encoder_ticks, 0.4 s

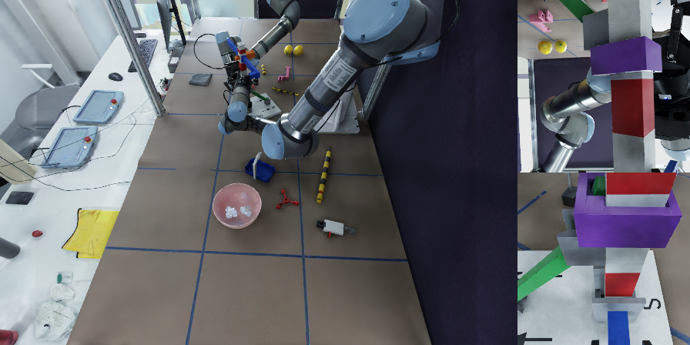R joints 45 -45 61 -43 149 -45, 524 -80 86, -29 50 -82, 87 50 0, 41. L joints -39 -139 -52 -223 -117 -209, 475 -5 286, -5 -100 0, 100 -5 -1, 57. Camera 360 1117 1016, 3 -58 -82, -100 -4 -2
2561,1533,2741,1564,3738,1539,41,1605,472,1454,-488,712,-331,57

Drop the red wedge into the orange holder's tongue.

2577,1523,2768,1535,3751,1525,41,1605,472,1453,-488,712,-331,57
